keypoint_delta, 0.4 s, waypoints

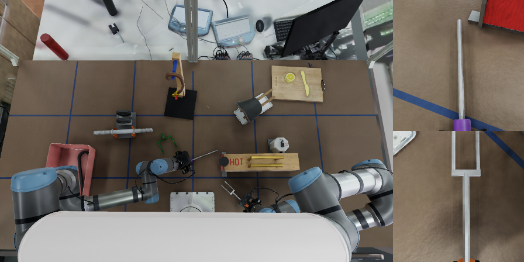R 287 1414 -108, -10 99 8, 69 1 73, 20. L -53 1442 155, 48 86 19, 35 1 -94, 45. Camera 1460, 0 97 23, 100 0 0

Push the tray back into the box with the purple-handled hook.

R500529500483499481515500520 L500500500499500504501500496
